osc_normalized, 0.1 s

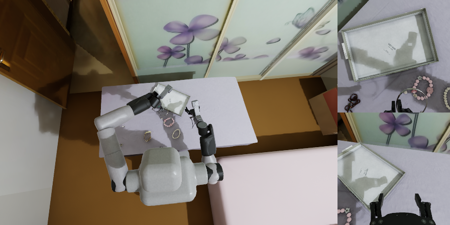R 460 -226 132, 80 9 -60, 13 -99 3, 70. L 474 17 130, 13 -7 -99, -68 -73 -4, 5. Camera 44 -22 1285, 32 -2 -95, -9 -100 -1

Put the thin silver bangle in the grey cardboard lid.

[0.000, 0.000, 0.000, 0.000, 0.000, 0.000, -1.00, 0.082, -0.031, -0.012, -0.007, -0.009, 0.018, 1.00]
